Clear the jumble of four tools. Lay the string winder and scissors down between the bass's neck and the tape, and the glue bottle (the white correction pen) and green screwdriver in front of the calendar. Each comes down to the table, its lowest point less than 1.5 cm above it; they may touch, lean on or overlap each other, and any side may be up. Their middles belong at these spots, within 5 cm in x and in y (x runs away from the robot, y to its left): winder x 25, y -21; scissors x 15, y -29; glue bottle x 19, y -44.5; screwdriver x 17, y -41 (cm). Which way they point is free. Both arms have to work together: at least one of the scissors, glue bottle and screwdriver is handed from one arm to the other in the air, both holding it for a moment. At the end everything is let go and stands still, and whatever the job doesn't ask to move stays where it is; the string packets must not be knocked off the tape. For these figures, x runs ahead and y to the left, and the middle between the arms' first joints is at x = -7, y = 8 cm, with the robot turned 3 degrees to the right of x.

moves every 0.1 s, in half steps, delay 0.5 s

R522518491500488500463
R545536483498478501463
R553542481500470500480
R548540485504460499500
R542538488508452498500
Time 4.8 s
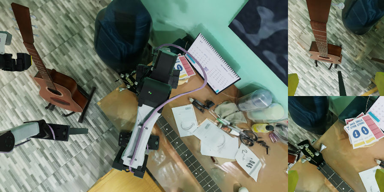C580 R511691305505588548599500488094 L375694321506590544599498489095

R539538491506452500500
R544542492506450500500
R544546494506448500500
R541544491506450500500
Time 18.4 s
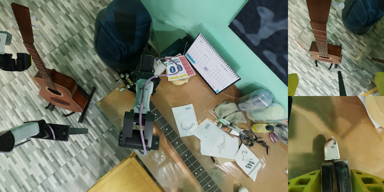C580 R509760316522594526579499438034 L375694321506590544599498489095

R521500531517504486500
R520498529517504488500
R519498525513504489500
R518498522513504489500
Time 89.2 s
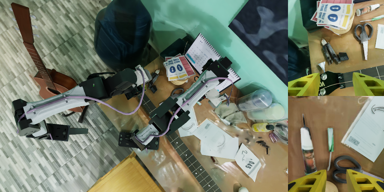C580 R561741291504598479432488428024 L496716301558575531546501411040

R501486502
R501486502
R501486502
R501486502
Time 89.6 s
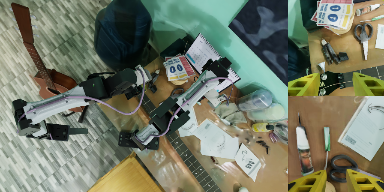C580 R560740290502598478432486428024 L496716301558575531546501411040

R501488502
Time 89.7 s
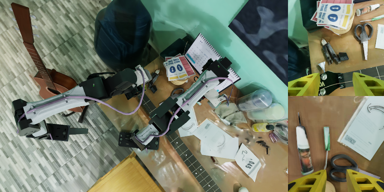C580 R560740291502598478432486428024 L496716301558575531546501411040

done
